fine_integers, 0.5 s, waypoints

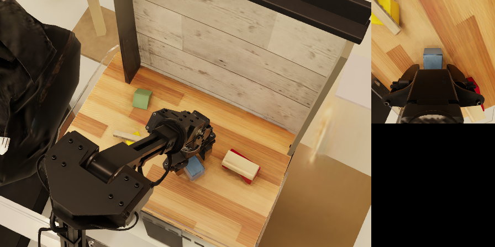R 272 -46 30, 2 -1 -100, 85 -53 2, 41. Camera 9 -160 886, 35 16 -92, 42 -91 0
27196,-4605,2999,27344,15195,178,4121

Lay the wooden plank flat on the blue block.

27245,-5655,6695,26409,16909,144,5120
